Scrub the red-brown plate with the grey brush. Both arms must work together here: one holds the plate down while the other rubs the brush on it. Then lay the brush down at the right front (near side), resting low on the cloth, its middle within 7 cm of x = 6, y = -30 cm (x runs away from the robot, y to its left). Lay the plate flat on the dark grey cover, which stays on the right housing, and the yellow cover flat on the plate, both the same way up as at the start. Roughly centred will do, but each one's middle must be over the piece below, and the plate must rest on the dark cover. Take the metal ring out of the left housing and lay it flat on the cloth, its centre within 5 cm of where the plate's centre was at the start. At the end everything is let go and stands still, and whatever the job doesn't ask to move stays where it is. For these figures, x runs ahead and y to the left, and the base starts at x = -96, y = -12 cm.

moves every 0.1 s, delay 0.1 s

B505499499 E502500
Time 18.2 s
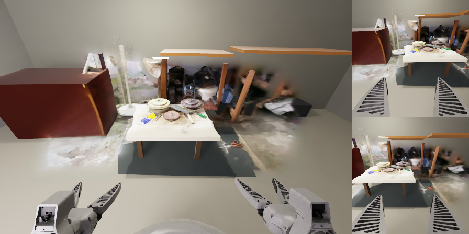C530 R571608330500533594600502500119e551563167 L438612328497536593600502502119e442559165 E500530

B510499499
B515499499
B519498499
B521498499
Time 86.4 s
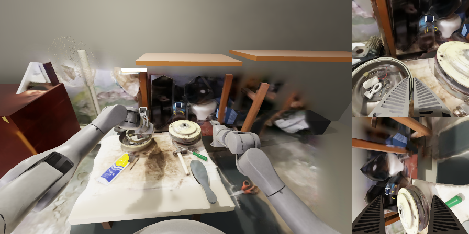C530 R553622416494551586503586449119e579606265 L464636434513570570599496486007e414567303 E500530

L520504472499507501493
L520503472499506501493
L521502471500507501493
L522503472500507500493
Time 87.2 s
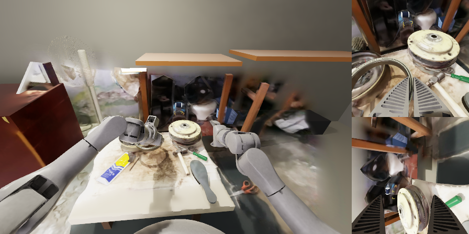C530 R553622416494551586503586449119e579606265 L482637413524569568595497469007e409576294 E500530

L516523477500503500493
L513519483
L510522488
L509528490
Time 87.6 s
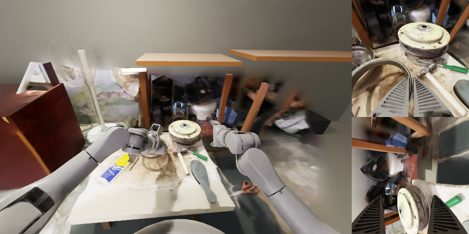C530 R553622416494551586503586449119e579606265 L486643406526570567594498465007e408579290 E500530

L509522490
L503523495
L502529499
L501530498
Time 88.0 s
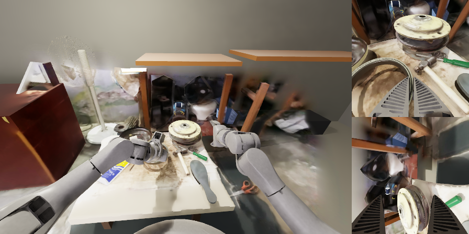C530 R553622416494551586503586449119e579606265 L489654404526569567594498465007e410582288 E500530

L501522499
L501514499
L502509499
L501504500500500500514e504505498
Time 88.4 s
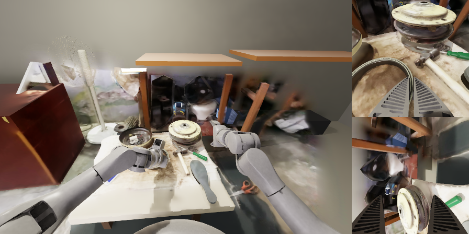C530 R553622416494551586503586449119e579606265 L489662403526570567594498465007e411584287 E500530

L501502500500500500513e503504498
L502504497499500500511
L502504496
L501494496
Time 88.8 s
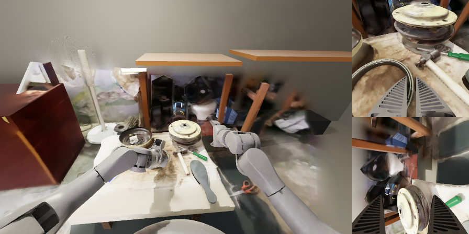C530 R553622416494551586503586449119e579606265 L489662404526569568594498466019e412585287 E500530

L500485496
L499472492501501500516
L498465487503501499516
L497465476505501499540
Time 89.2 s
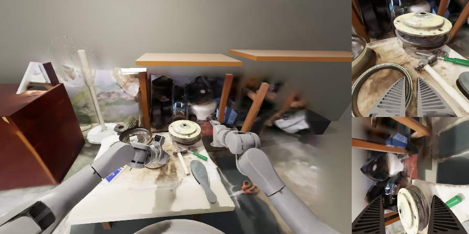C530 R553622416494551586503586449119e579606265 L489653403527568569594498466030e409584285 E500530

L495467468506502499534
L495469464507502499540
L494468464507501499535e480504461
L497474468506501499540e485503466
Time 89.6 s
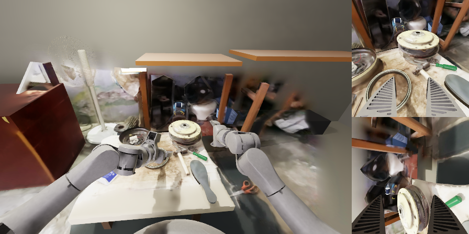C530 R553622416494551586503586449119e579606265 L486636393529559575594499465085e401584274 E500530

L499483471504502499527
L499491484502501499512
L501500492
L501502497
